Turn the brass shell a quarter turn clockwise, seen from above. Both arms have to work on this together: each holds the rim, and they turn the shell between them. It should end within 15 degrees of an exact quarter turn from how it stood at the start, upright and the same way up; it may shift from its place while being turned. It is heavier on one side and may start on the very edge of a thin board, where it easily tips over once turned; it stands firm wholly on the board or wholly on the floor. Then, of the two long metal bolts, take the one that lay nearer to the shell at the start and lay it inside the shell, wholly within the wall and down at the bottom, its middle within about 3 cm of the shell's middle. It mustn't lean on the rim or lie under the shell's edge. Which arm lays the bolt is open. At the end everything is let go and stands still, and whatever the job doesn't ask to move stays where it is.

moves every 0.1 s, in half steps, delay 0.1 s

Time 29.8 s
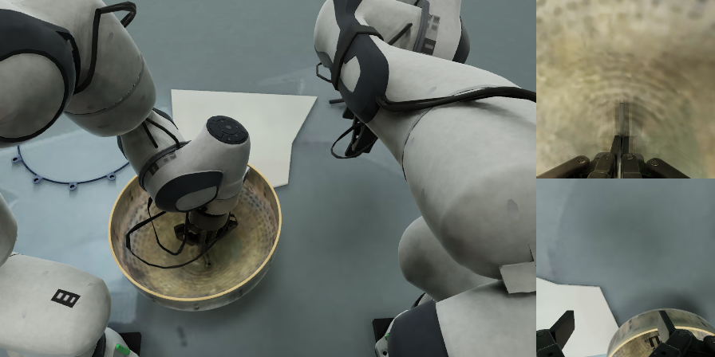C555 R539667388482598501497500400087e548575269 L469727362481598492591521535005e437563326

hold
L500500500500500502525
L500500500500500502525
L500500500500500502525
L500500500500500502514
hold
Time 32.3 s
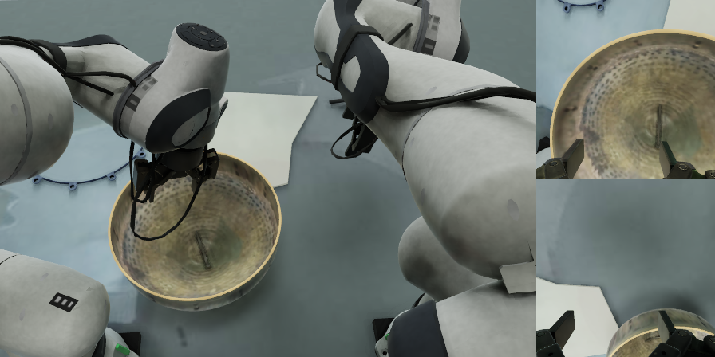C555 R539667388482598501497500400087e548575269 L457683368477597494590524537079e424561278

L460464525495504492508
L468476522494504494500
L481488517496506496500
L489494513496506498500
L491498511496506498500
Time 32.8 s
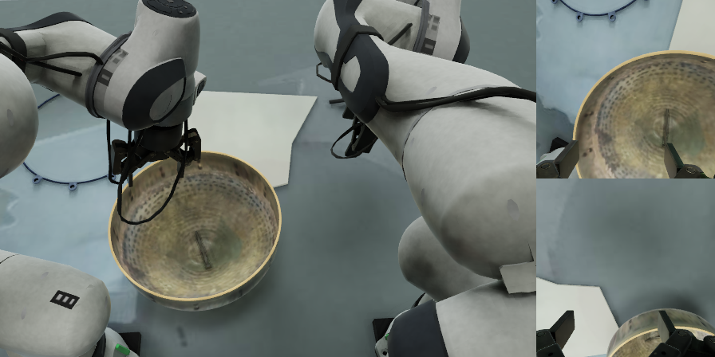C555 R539667388482598501497500400087e548575269 L452676370479598493590522538087e422563273

L493498510496506498500
L493500512496506496500
L493500512496506496500
L493500510496506496500
L497502508
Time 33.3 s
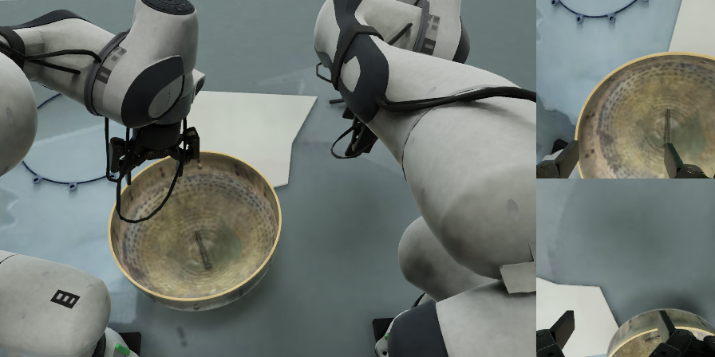C555 R539667388482598501497500400087e548575269 L451675371480598493591522537087e422563273

L502502504
L504504500
L506504500
L506504498
L506504498
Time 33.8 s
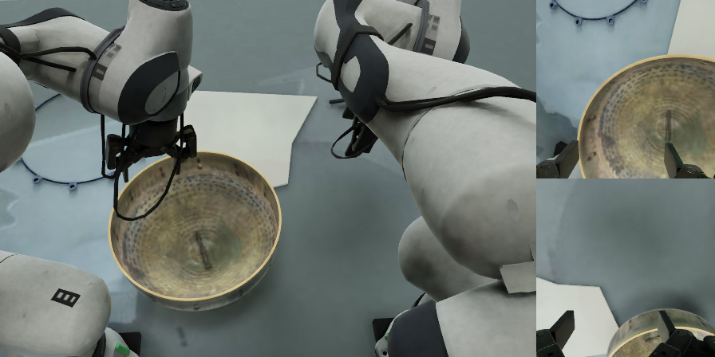C555 R539667388482598501497500400087e548575269 L450675371480598493591521535087e423563273

L506504498
L506504500
L506504500
L506502500
L504502500
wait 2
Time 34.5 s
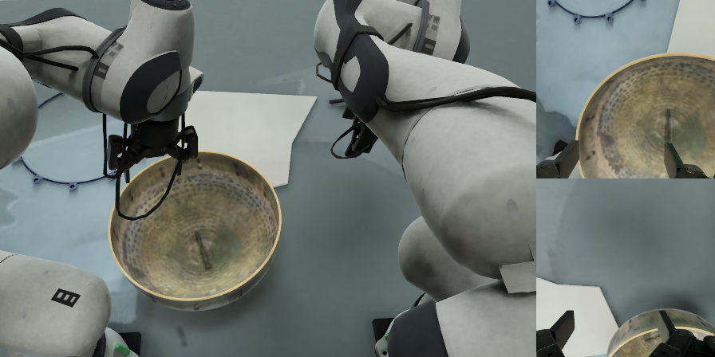C555 R539667388482598501497500400087e548575269 L451675371481598491591521535087e423562274

hold
hold
hold
hold
hold
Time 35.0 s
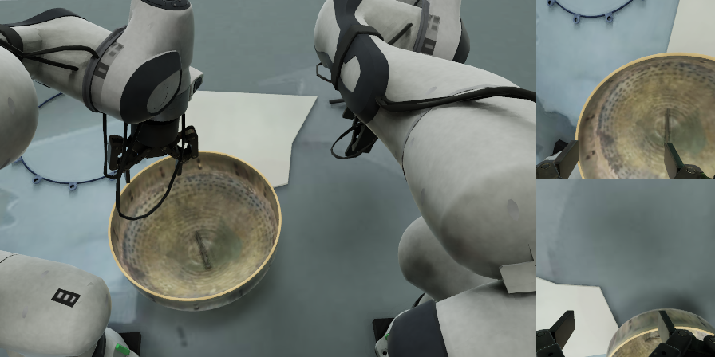C555 R539667388482598501497500400087e548575269 L451675371481598491591521535087e423562274

hold
hold
hold
hold
hold
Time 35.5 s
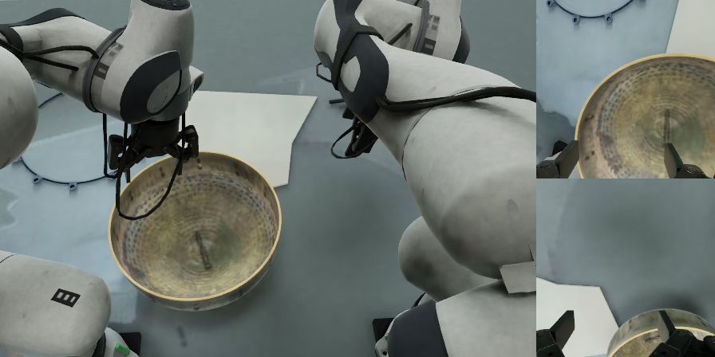C555 R539667388482598501497500400087e548575269 L451675372481598492591521535087e423562274

hold
hold
hold
hold
hold
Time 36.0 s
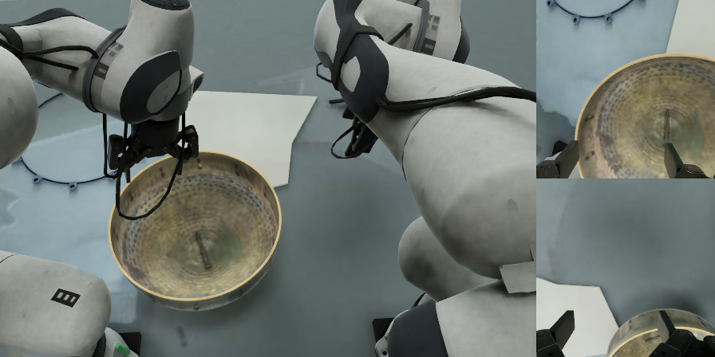C555 R539667388482598501497500400087e548575269 L451675372481598492591521535087e423562274

done
